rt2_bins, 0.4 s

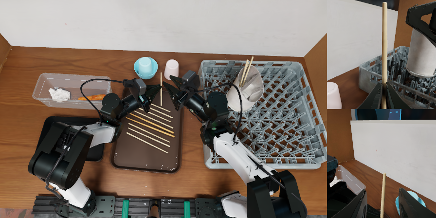R 383 -32 296, 65 76 4, 76 -65 -1, 29. L 398 3 231, 55 -83 10, -84 -54 9, 4. Camera 8 -4 869, 43 -2 -90, 2 -100 3

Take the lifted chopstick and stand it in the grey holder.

0 132 133 128 128 128 128 172 129 128 128 129 128 128 255
